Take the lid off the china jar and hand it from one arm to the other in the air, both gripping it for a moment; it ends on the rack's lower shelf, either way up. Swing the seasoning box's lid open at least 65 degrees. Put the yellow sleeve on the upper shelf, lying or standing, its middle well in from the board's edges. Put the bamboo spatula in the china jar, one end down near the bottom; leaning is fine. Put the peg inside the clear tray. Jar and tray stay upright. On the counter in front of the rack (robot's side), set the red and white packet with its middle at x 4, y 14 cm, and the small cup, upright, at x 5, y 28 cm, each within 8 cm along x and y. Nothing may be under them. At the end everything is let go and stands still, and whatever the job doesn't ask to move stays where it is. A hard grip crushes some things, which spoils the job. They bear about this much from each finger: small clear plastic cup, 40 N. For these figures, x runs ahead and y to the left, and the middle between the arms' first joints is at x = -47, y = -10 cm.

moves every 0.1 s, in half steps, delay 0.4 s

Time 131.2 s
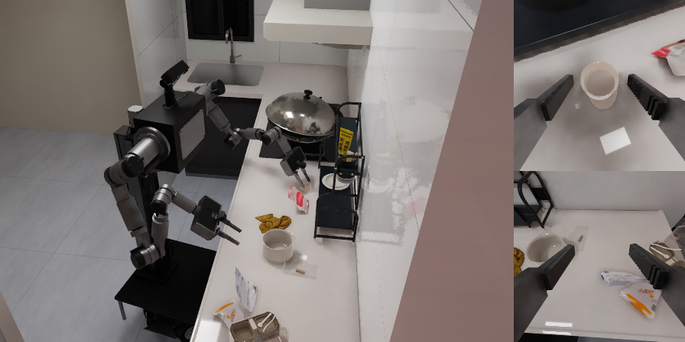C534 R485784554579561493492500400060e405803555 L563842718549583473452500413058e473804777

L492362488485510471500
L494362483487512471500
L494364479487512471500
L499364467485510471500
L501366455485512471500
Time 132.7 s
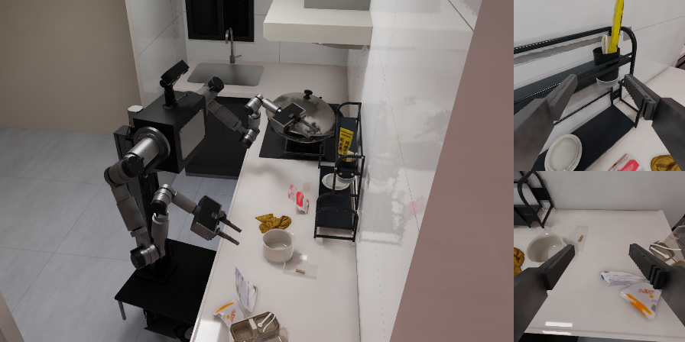C534 R485784554579561493492500400060e405803555 L564748681574521436433514427052e495793764

L541498454
L527498469
L514498485
L502498495
hold
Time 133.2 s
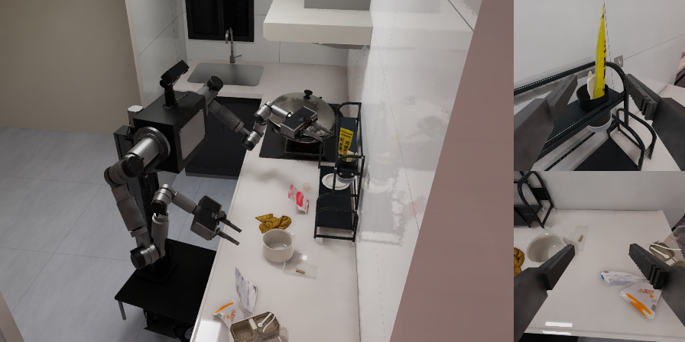C534 R485784554579561493492500400060e405803555 L574739659573510433432517429052e500788750

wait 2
L514502486500500500495
L529504473500500500495
L533502467500502500489
L534502465500502500489
L529502468500500500489
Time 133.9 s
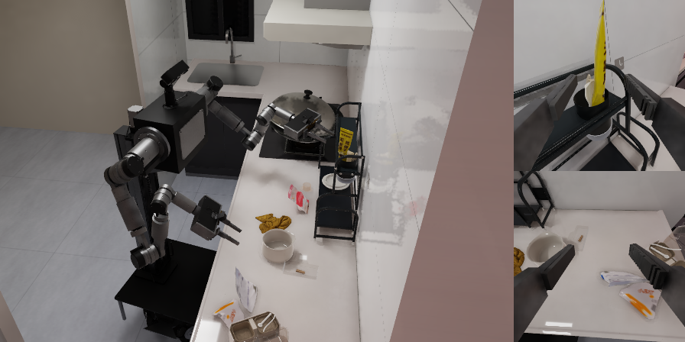C534 R485784554579561493492500400060e405803555 L577739656573509432432517429051e501786748

L525500474500500500489
L524500477500500500490
L520500480500500500494
L509500488500500500489
L501500497500500500489
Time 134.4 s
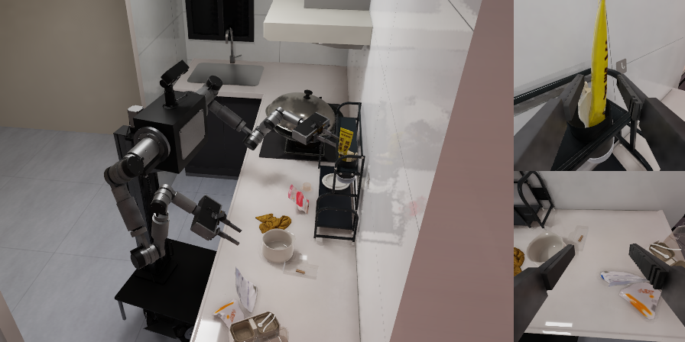C534 R485784554579561493492500400060e405803555 L586740647573510432432517429034e503783743

L500500500499500498489
L500500500500500500490
L500500500500500500493
L500498500500500500495
hold
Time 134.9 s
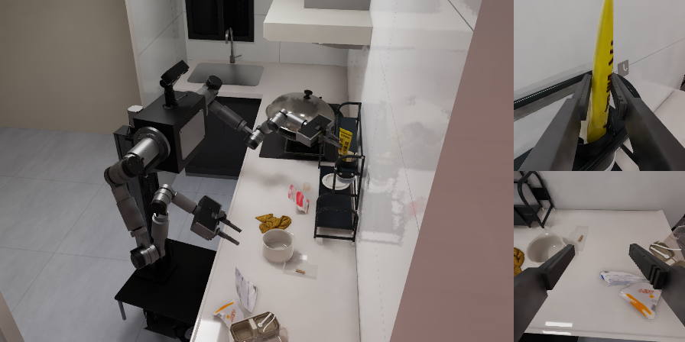C534 R485784554579561493492500400060e405803555 L589740644573509432432517429019e504781741

hold
hold
L500476500
L500454500
L500426500
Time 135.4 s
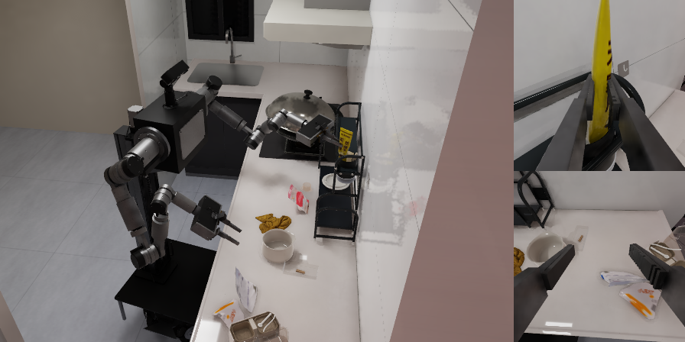C534 R485784554579561493492500400060e405803555 L589740644573509432432517429012e505780740

L500412500
L500402500
L499406498
L500408500
L498410501
L498434501
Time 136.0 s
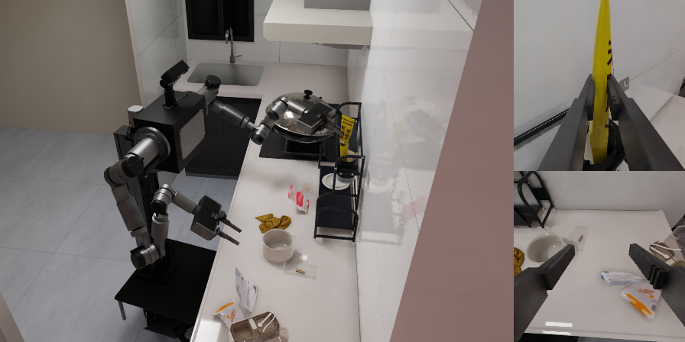C534 R485784554579561493492500400060e405803555 L589724644573510432432517429012e511770738

L497452499
L499476498
L500494500
hold
hold
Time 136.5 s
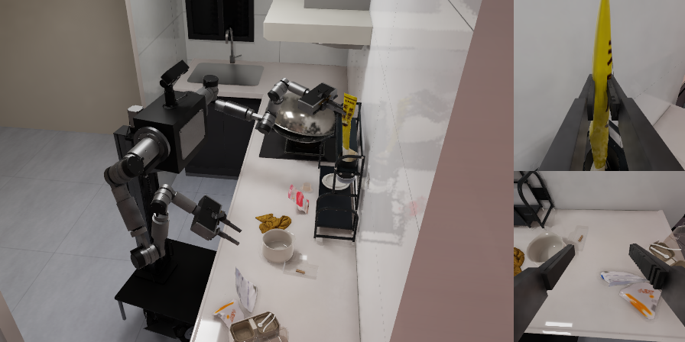C534 R485784554579561493492500400060e405803555 L589703644573509432432517429012e516754734

hold
L502504518517502500489
L504510535532504501489
L506516553547506502491
L506524564560506502491
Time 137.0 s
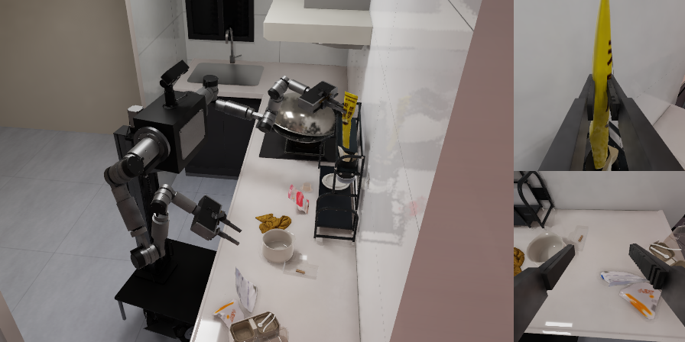C534 R485784554579561493492500400060e405803555 L589701644573510432432517429012e517752734

L507534568562506501491
L508544569560506502491
L508550569562506501491
L508560569565506502491
L512564570563506503491
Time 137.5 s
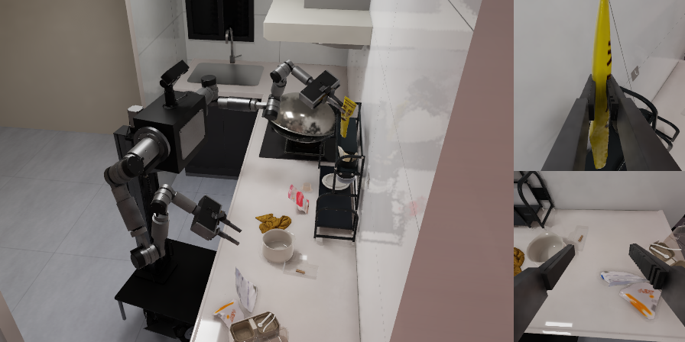C534 R485784554579561493492500400060e405803555 L590707656569538438428543445010e521736740

L510568571565506502491
L512574564558504503491
L514580557549504502491
L516584545537504502491
L518586534524502502491
